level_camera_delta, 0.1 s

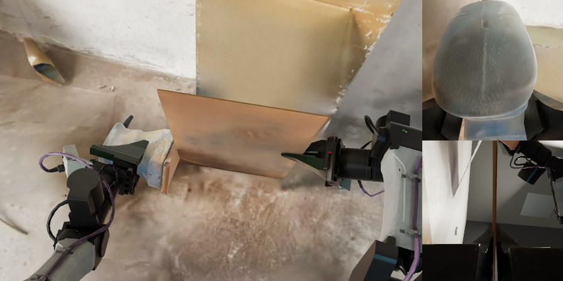R 144 782 332, -92 32 22, -17 17 -97, 2. L -154 921 390, 23 32 92, 21 -94 27, 65. Camera 1029, 0 91 42, 100 0 0

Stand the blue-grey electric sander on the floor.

R501530497490498495498 L506471506508501497458
